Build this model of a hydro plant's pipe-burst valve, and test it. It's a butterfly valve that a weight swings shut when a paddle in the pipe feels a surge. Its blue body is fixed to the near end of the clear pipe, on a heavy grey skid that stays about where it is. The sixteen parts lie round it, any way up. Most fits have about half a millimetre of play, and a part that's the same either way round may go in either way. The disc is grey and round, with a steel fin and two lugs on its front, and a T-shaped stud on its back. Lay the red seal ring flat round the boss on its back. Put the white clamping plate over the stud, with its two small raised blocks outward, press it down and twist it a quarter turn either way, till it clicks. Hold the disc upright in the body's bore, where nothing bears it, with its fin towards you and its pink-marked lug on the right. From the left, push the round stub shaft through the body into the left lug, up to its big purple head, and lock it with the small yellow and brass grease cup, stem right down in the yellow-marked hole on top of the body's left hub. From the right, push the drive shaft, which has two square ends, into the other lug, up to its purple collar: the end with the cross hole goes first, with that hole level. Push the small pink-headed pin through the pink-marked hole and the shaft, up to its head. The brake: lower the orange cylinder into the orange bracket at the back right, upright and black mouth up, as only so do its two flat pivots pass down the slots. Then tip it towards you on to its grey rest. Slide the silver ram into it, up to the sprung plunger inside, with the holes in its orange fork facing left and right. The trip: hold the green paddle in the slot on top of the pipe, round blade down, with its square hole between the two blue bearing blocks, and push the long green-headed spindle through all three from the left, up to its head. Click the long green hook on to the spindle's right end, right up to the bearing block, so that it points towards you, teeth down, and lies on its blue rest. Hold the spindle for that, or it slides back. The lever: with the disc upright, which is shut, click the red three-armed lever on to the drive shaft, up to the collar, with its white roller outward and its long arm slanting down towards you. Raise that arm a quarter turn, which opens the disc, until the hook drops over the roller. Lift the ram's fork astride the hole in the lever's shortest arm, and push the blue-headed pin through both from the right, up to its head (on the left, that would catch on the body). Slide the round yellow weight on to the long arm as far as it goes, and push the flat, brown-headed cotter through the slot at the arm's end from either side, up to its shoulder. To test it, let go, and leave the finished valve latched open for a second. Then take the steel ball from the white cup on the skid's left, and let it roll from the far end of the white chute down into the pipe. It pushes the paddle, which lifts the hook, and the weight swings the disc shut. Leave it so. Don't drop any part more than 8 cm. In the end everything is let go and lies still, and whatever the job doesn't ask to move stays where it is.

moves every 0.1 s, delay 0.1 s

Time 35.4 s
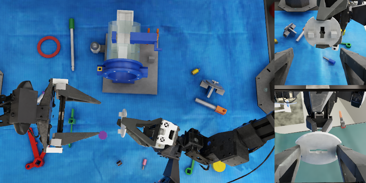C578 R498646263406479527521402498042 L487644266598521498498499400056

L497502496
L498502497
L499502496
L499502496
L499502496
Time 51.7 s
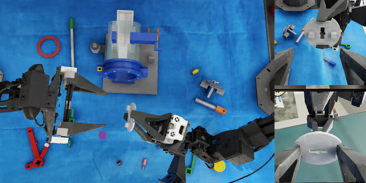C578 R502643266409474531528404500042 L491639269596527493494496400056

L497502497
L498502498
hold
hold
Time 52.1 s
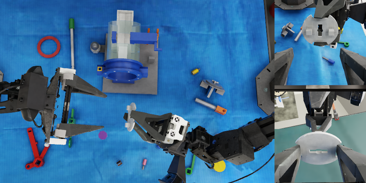C578 R502643266409474531528404500042 L490640269596528492493496400056

hold
R505503496500496502490 L502500498500499501500
R509505494499494503490 L505502497500497502500
R510505492499493504490 L506501495499496502500
R509505493499494503490 L507500495498496501500
R506504495500496502490 L506500496498497501500
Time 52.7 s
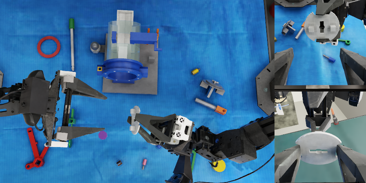C578 R505644264408471526531405503042 L491641268595530495495497400056

R504502498 L507499496499497501500
L509500496499496501500
L509500495499496501500
L509501494499496501500
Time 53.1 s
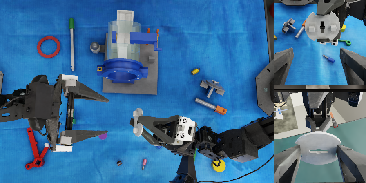C578 R506644264408470523532405504042 L492641266595531498499497400056

L507500496499497501500
L505498498
L504498499
L504498499
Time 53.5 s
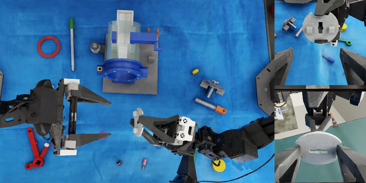C578 R506645264408470523532405504042 L493642265595532500502496400056

L504498499
L503498499
L502498499
hold
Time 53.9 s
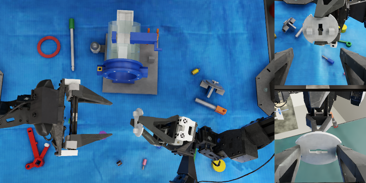C578 R506645263408470523532405504042 L494641265595532501502496400056

hold
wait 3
L509503500
L516506500
L518507501
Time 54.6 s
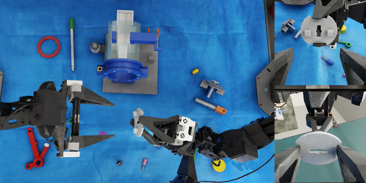C578 R506645263408470523532405504042 L496642264595532500501496400056

L516505504
L513504504
L511503504
L509503504
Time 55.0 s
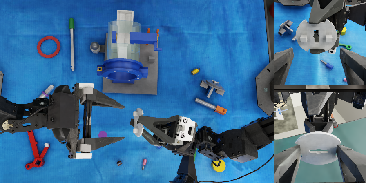C578 R506645263408470523532405504042 L501644263595532500501497400056

L509502504
L507501505
L507500505
L507502505
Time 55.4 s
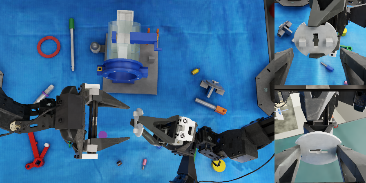C578 R506645263408470523532405504042 L503645263595532500501497400056

L505501505
L503500504
L502499504
L501499504
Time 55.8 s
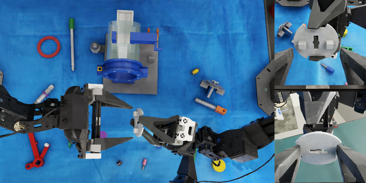C578 R506645263408470523532405504042 L505645263595532500501497400056

L501499505499499500460
L501499505499499500460
L500499504499499500460
R499499504 L499499500500500500476
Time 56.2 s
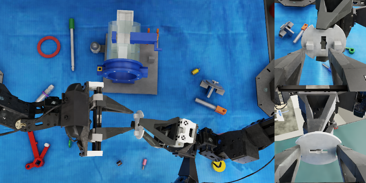C578 R507645262407470522532405504042 L505645265595533501502496400017

R498500505 L499498498500501499492
R499500503 L499498498
hold
hold
